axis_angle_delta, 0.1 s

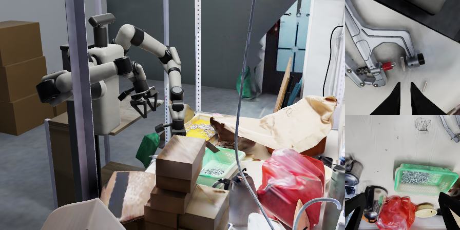R 305 -197 286, 31 -1 -95, 1 100 -1, 90. L 341 58 35, 0 0 -100, -42 91 0, 12. Camera 913 -1593 828, -32 88 -34, 94 34 0

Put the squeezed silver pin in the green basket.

right gripper: 8.9
left position: -0.1 -0.2 -0.2; rotation: 0.17 0.15 -0.97 0.5; gripper: 1.3
